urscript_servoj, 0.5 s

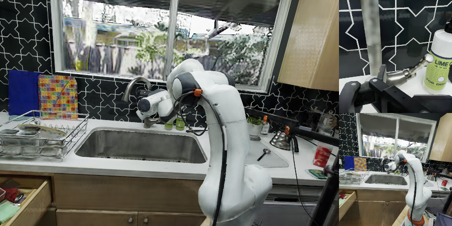R joints -16 24 -11 -98 -105 150 -58, 707 -415 177, 50 -82 -28, -86 -52 0, 87. Camera -100 486 513, 58 -76 -28, -77 -63 11
servoj([-0.2828, 0.4175, -0.1932, -1.7079, -1.8279, 2.6194, -1.0063])
rq_move(2)

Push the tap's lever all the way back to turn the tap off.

servoj([-0.2650, 0.3473, -0.2054, -1.7944, -1.8861, 2.5888, -0.9480])
rq_move(1)
